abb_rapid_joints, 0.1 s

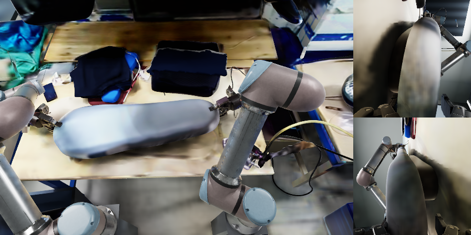R joints 60 -48 95 -55 -50 99, 469 -226 76, -34 93 -11, -2 -12 -99, 67. L joints 119 -35 68 -40 -129 -97, 437 507 76, -38 -92 -9, 2 -11 99, 67. Camera -103 -20 1004, 52 -3 -86, -7 -100 -1
T_ROB_R: MoveAbsJ [59.9,-48.4,94.7,-54.8,-49.8,99.2], vmax, fine, tool0;
T_ROB_R: g_MoveTo 66.7;
T_ROB_L: MoveAbsJ [118.8,-35.0,68.3,-40.0,-129.0,-96.9], vmax, fine, tool0;
T_ROB_L: g_MoveTo 66.8;

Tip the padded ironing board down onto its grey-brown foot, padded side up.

T_ROB_R: MoveAbsJ [58.9,-47.3,92.2,-53.2,-51.4,99.0], vmax, fine, tool0;
T_ROB_R: g_MoveTo 80.5;
T_ROB_L: MoveAbsJ [119.8,-32.9,64.0,-37.7,-127.9,-96.7], vmax, fine, tool0;
T_ROB_L: g_MoveTo 81.0;
